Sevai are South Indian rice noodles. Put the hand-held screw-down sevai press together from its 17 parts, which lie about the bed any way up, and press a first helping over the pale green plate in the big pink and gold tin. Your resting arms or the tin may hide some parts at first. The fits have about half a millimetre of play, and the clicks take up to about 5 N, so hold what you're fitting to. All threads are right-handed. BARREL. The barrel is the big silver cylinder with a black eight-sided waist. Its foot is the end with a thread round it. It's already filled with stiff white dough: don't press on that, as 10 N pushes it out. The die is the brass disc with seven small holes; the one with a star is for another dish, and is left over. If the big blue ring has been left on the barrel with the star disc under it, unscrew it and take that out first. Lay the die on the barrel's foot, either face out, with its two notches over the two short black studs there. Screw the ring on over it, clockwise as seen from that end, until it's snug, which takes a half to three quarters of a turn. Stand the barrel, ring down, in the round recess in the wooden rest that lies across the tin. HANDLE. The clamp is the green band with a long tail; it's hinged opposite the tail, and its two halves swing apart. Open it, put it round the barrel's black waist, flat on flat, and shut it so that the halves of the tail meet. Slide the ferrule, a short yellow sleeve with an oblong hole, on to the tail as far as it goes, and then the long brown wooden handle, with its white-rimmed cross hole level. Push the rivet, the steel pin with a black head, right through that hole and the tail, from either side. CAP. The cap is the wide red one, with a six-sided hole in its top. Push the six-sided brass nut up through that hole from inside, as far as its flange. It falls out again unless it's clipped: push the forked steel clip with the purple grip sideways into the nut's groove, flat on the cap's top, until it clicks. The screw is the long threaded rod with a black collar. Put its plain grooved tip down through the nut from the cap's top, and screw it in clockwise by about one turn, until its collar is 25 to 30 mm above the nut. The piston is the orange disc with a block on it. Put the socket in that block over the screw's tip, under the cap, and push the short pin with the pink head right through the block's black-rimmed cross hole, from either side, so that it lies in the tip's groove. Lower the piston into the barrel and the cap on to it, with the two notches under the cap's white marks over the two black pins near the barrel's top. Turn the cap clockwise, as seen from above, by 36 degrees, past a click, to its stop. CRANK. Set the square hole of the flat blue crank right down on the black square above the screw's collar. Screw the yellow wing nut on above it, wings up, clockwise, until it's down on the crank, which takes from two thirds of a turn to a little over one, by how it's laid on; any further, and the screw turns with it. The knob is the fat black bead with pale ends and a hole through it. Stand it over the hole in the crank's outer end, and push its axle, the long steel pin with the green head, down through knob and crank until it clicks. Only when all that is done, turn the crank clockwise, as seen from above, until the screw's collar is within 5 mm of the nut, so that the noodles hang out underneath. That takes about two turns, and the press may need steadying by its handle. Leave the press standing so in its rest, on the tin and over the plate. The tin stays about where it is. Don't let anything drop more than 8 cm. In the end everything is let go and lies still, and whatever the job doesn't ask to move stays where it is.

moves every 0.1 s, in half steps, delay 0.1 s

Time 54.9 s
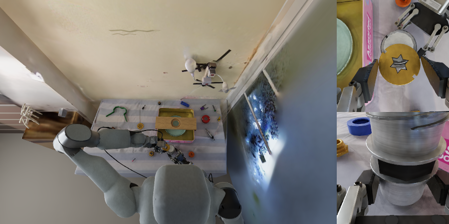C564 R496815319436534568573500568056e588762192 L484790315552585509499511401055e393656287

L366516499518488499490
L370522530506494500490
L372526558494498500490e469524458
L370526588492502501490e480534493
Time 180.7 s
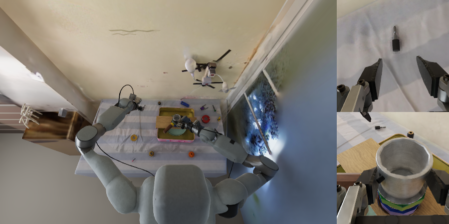C564 R509783371439553560570500571056e628735270 L436806403515592536593500462044e393696300

R494504494
R494504494
R496504494
R496504494 L501516510500500500492
R494504494 L505534520502502500492
R494504494 L505548518500502502494
R496504494 L501552514e540506533
R496504494 L501546516e540500533
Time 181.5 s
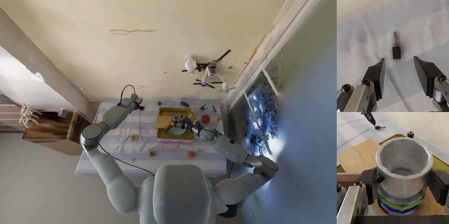C564 R509783371439553560570500571056e628735270 L438813408516592537592499462037e397699304

R494504494 L493540514
R494504494 L493522508
R496504494 L496512498
R496504494 L498504498
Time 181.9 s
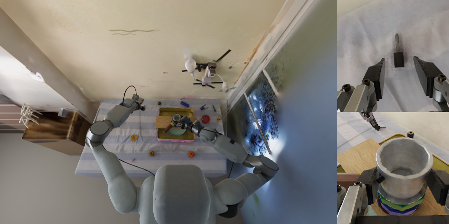C564 R509783371439553560570500571056e628735270 L438818410515592537592500461037e402699308

R494504494
R494504494
R496504494 L500504498
R496504494
R494504494
R494504494
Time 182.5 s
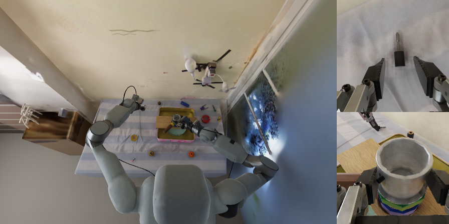C564 R509783371439553560570500571056e628735270 L438818409515592537592500462037e402700308

R496504494
R496504494 L500500500500500500464
R494504494 L500500500500500500464
R494504494 L500500500500500500476
R496504494 L500500500500500500489
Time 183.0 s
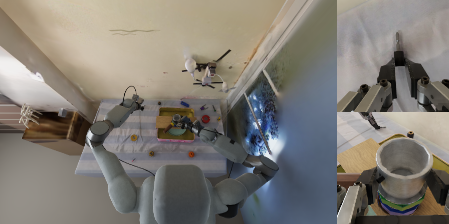C564 R509783371439553560570500571056e628735270 L438818409515592537592500462012e402699308

R496504494 L500500500500500500489
R494504494 L500500500500500500489
R494504494
R496504494
R496504494
R494504494
R494504494
R496504494
R496504494
R494504494
R494504494 L500482500
R496504494 L500464500
R496504494 L511434491504514498490
R494504494 L523416481506528496490e475428480
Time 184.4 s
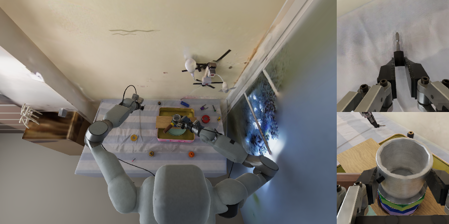C564 R509783371439553560570500571056e628735270 L438814408516592536591500459012e401696307

R494504494 L534404468508544497490e475414476
R496504494 L539398458512556499490
R496504494 L541420455512560497490
R494504494 L545446453510560497490
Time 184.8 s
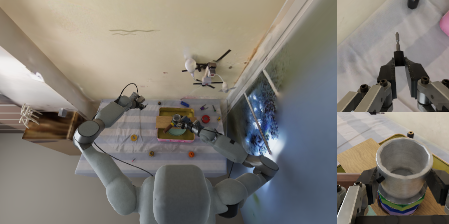C564 R509783371439553560570500571056e628735270 L447794401533588534568503427012e395682302

R494504494 L543472451508558497490
R496504494 L541480455510556497490
R496504494 L539490454510556497490
R494504494 L541492455510558497490
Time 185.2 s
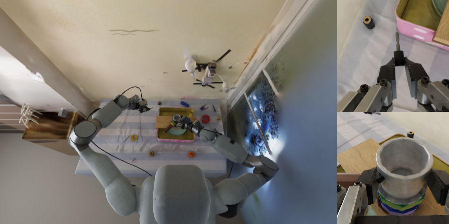C564 R509783371439553560570500571056e628735270 L457790390548585522530507405012e395679301

R494504494 L541500457510558497490
R496504494 L543504457510558497490
R496504494 L541510455510558497490
R494504494 L543510457510558497490
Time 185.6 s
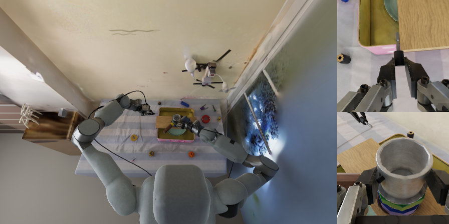C564 R509783371439553560570500571056e628735270 L466790380556583505487515402012e399680304

R494504494 L543506457510558497490
R496504494 L545498457510558497490e525522522
R496504494 L545490459510558497490e521522519
R494504494 L551484459510558495490
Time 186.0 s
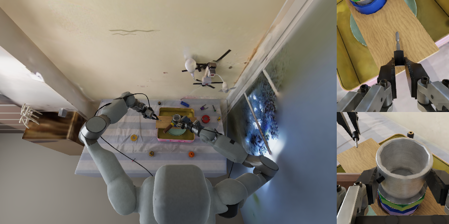C564 R509783371439553560570500571056e628735270 L474790370556582486446522419012e404683309

R494504494 L546486465506538496490
R496504494 L540490469504520498490
R496504494 L521496479502508498490e488510493
R494504494 L510494493e488514493
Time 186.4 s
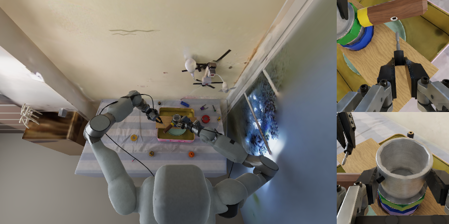C564 R509783371439553560570500571056e628735270 L482789364553582478432526432012e406684311

R494504494 L502496500
R496504494
R496504494
R494504494
R494504494
R496504494
R496504494
R494504494
R494504494 L504500496500500502490
R496504494 L510502493500500504490
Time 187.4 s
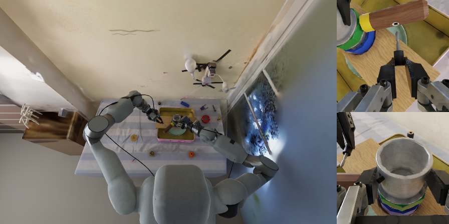C564 R509783371439553560570500571056e628735270 L482789363554582478433526431012e405685310

R496504494 L513500491500500506490
R494504494 L510500493e496510498
R494504494 L504500496e492514497
R496504494 L504500498
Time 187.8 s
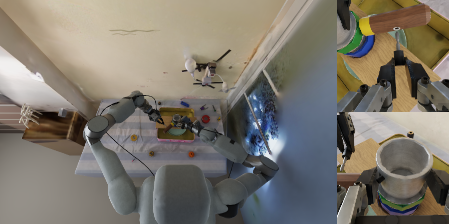C564 R509783371439553560570500571056e628735270 L484788362552583478432524431012e405685310

R496504494
R494504494
R494504494
R496504494
R496504494
R494504494
R494504494 L502500498
R496504494
R496504494 L504500496
R494504494 L504500496
